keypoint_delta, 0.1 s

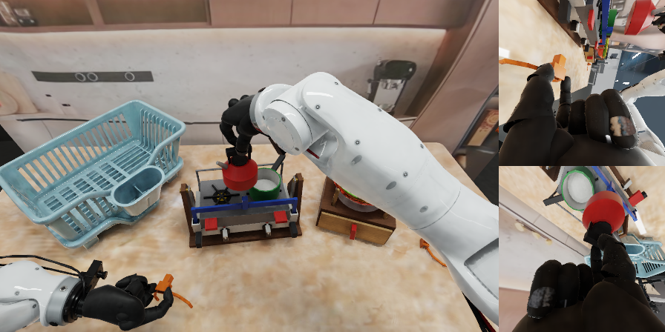R -32 386 429, -33 94 -10, 26 -1 -97, 12, tips 2 -140 181, -3 -158 180, -10 -140 106, 3 -137 95, 18 -130 87. L -191 586 211, 39 80 47, 92 -29 -26, 23, tips -4 137 181, -2 171 177, -15 141 92, 4 140 85, 17 139 82. Camera 692, -1 71 70, 100 1 0

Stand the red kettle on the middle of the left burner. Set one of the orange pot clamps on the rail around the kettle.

R477519514504501484499501508t500500500 L520502495485501510528487501t500500500i500500500
